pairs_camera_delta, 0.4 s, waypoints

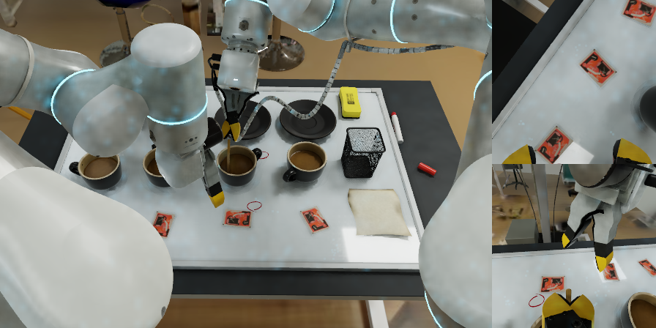R -37 -46 906, -16 99 3, -99 -16 4, 4. L -87 64 885, -1 64 77, -54 -65 54, 67. Camera 831, 1 -64 -77

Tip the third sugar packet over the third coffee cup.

R: position x=+14 y=-2 z=-7 rotation rx=-1.8 ry=+3.7 rz=-2.8 grip=-4 | L: position x=+0 y=+0 z=+0 rotation rx=+0.0 ry=-0.1 rz=+0.0 grip=+1
